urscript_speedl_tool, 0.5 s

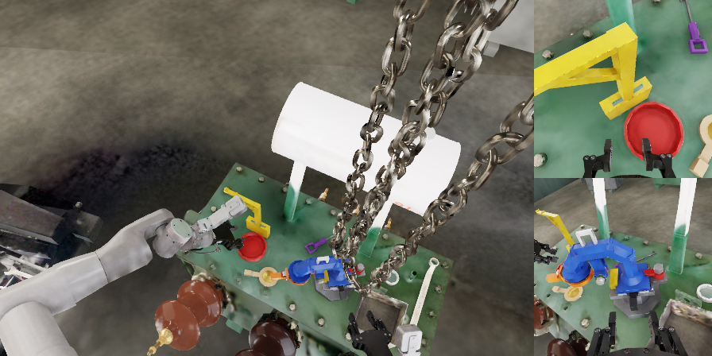R 224 937 176, -22 41 88, 97 19 15, 39. L -89 1042 435, 53 76 36, 53 3 -85, 37. Camera 1107, 0 86 52, 100 0 0

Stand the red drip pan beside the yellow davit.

speedl(in_tool([0.000, 0.000, 0.000, 0.00, 0.00, 0.00]), a=5) # right
rq_move(108) # right
speedl(in_tool([-0.011, 0.001, 0.024, -0.03, -0.01, -0.03]), a=5) # left
rq_move(117) # left
